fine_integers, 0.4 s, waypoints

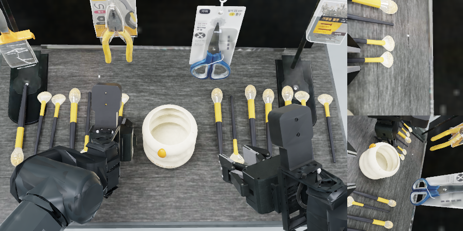R 440 -83 188, 61 42 -67, 44 -88 -15, 38. L 576 135 19, 71 0 -70, 0 -100 0, 20. Camera 153 29 875, 47 -1 -88, 3 -100 3
44024,-8320,18832,-25594,-5118,-10708,3765,57570,13502,1900,28929,59,12173,2042

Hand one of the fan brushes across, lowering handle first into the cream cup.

44025,-8313,18829,-25582,-5115,-10723,3672,57556,13503,1876,28960,126,12074,1711
